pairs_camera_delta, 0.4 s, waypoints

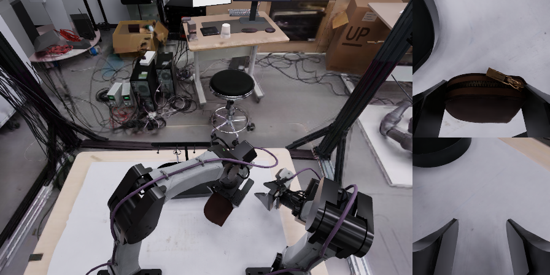R 213 198 829, -72 -36 60, 68 -55 48, 55. L 68 210 763, 18 51 84, 78 45 -44, 78. Camera 809, -1 -65 -76

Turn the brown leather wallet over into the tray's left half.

R: position x=-5 y=+5 z=-1 rotation rx=+0.1 ry=+0.0 rz=-0.8 grip=+1 | L: position x=+26 y=-59 z=-11 rotation rx=+18.7 ry=+14.0 rz=-9.5 grip=-40
